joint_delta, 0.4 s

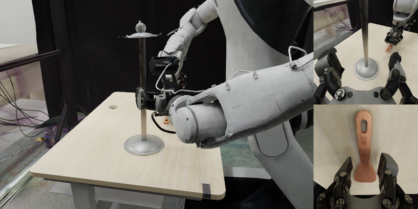R joints -24 -53 -15 -100 -41 -7 65, 279 -134 27, 1 0 -100, 100 -8 1, 55. L joints 120 -42 -87 -104 77 -34 38, 281 212 229, 56 -83 -6, -83 -56 -1, 101. Camera 161 845 450, 17 -92 -36, -98 -18 0

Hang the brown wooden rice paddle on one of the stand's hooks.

R489490494520492498486499 L500500500500500500500501
